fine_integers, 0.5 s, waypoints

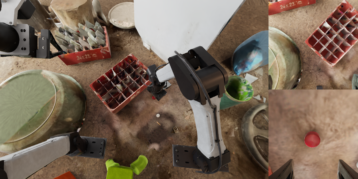R 321 -87 69, -2 -1 -100, -71 -71 2, 55. L 267 297 534, 45 0 -89, 1 -100 0, 98. Camera 55 -2 789, 38 7 -92, 8 -100 -4
32057,-8717,6940,28842,-11974,-215,5532,26745,29704,53405,-30531,-69,-7266,9812

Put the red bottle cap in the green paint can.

32903,-8170,1178,28853,-11947,-237,5566,26752,29701,53426,-30528,-70,-7281,9820
